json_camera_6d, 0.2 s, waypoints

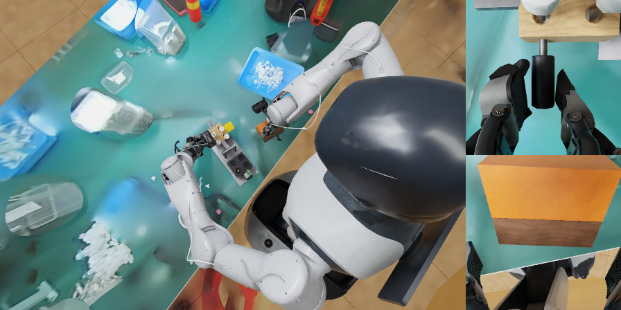R 184 -115 1169, -1 20 98, 84 -53 12, 120. L -144 -65 1145, 27 -52 81, 53 79 32, 23. Camera 1179, 1 -20 -98
{"right": {"position": [0.184, -0.115, 1.169], "rotation": [-0.546, -0.822, 0.163, 0.837, -0.534, 0.117], "gripper": 0.120}, "left": {"position": [-0.144, -0.065, 1.145], "rotation": [0.806, -0.341, -0.484, 0.527, 0.786, 0.323], "gripper": 0.023}}

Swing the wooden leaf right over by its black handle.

{"right": {"position": [0.182, -0.116, 1.171], "rotation": [-0.518, -0.839, 0.165, 0.855, -0.506, 0.111], "gripper": 0.120}, "left": {"position": [-0.139, -0.056, 1.163], "rotation": [0.798, -0.361, -0.483, 0.535, 0.794, 0.288], "gripper": 0.008}}
